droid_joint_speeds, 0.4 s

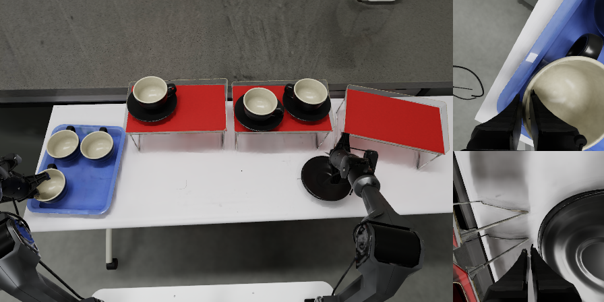R joints -12 104 -64 -1 16 92, 447 -389 90, 60 -13 -79, -77 16 -62, 2. L joints 38 117 -83 -7 53 12, 349 536 63, 19 4 -98, 49 -87 6, 8. Camera 1 0 936, 48 -5 -88, -4 -100 3

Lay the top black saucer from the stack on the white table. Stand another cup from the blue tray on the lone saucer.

[0.01, -0.39, 0.43, 0.03, -0.02, -0.03, 0.88, 0.00, 0.00, 0.00, 0.00, 0.00, 0.00, 1.00]
